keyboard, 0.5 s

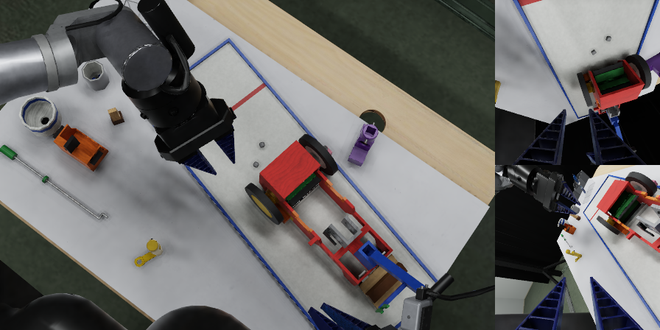R 105 1019 40, -68 34 65, 58 79 20, 34. L -41 1064 268, 38 88 -30, 85 -20 48, 33. Camera 1197, 0 97 24, 100 0 0

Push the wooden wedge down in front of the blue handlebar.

R> a20 r19 w10 k5 e3 j9 x1 L> a46 f9 w26 i5 e2 j4
